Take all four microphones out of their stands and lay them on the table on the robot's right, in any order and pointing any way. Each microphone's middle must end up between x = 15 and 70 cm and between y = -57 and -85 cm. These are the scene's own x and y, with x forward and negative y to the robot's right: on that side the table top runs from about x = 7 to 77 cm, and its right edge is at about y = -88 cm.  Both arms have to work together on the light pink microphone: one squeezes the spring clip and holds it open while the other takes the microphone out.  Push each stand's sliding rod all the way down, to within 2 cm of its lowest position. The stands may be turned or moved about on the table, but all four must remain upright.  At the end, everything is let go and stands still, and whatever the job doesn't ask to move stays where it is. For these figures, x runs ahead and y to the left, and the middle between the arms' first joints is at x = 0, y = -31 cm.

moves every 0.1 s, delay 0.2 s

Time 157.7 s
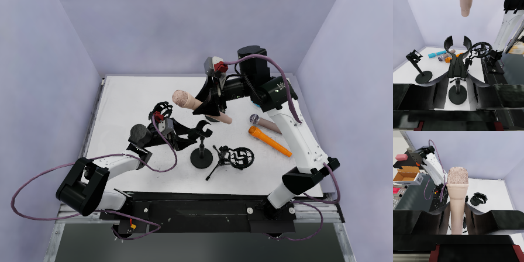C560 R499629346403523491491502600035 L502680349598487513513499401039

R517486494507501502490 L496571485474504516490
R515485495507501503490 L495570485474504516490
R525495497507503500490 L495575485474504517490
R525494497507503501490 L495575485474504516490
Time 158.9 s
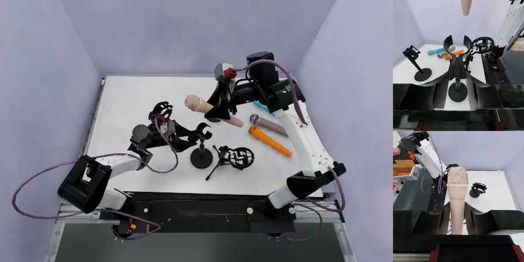C560 R508637348405530495496503600035 L502684349599491513513499401039

R520493494506502501490 L493573484474503516490
R517491494506502502490 L493570483474503516490
R524498495506503500490 L493574482474503517490
R523498496506503500490 L493573482474503516490
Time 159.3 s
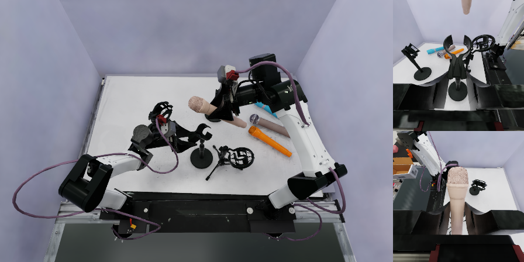C560 R511639348405532497498503600035 L502686349599492513513499401039

R520495496506502501490 L493572482474503516490
R513489494506501502490 L492570483474503516490
R521498496506502500490 L492573482473502516490
R521497495505502500490 L492573482473502516490
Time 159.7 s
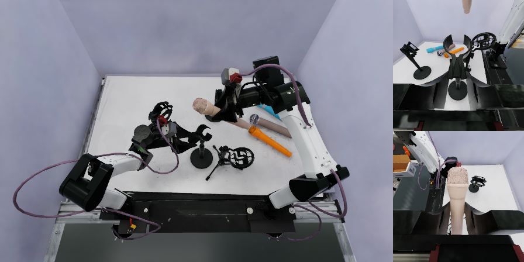C560 R514642349406534499500503600035 L502688349599493513513499401039

R519496494505502500490 L492572482474502516490
R514490494506501502490 L492569482474503515490
R521498495506502500490 L491573481473503516490
R521498495505502500490 L491573481473503516490
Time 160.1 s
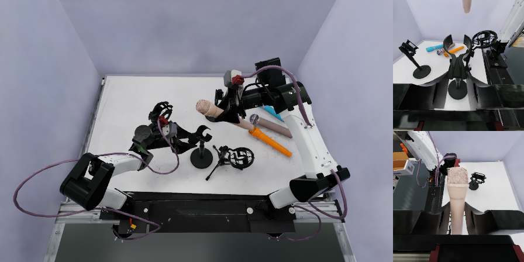C560 R517644349407536500501503600035 L502689349599494513513499401039

R518495495505502500490 L491571481473502516490
R514492494505501501490 L491569481474502516490
R522501496505503499490 L491573480473502517490
R521500496505503499490 L491573480473502516490
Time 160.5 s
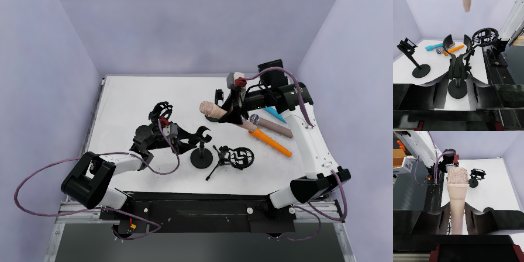C560 R520647350407537501503503600035 L502691349599496513513499401039

R518498495505502500490 L490571480473502516490
R512491494506501501490 L490569480473502515490
R520500496506502499490 L490572479473502516490
R520499496505503499490 L490572479473502516490
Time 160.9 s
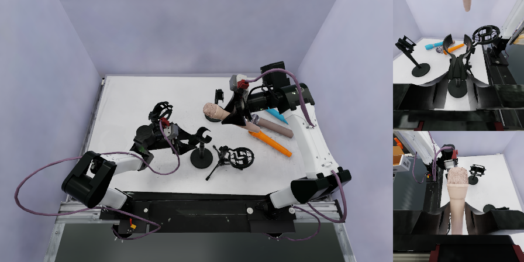C560 R523650350408539502504504600035 L502693349599497513513500401039

R518498495505503499490 L490571479473502516490
R512492494505502500490 L490568479473502515490
R520501496505503498490 L489573478473501517490
R520500496505503499490 L489573478473501517490
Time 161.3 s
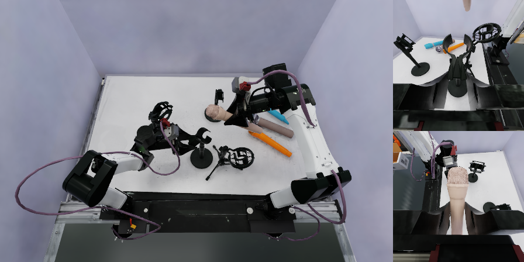C560 R526652351409541503505504600035 L502694349599498513513500401039

R517499496505503499490 L489571479473501516490
R512493495505502500490 L488570479473501516490
R509490494506501500490 L489568479473501515490
R511492495506502500490 L489568478473502515490
